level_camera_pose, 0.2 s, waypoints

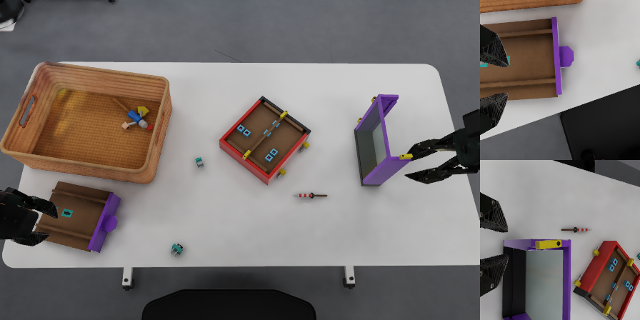R 409 749 297, -59 81 1, 1 -1 100, 30. L -407 772 164, 22 97 3, -30 10 -95, 35. Camera 872, 2 92 39, 100 -2 0
R602687324441581501501499600030 L398693291522597503470510405035

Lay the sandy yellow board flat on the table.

R602687324442581502501499600031 L398695291519598500472505404036
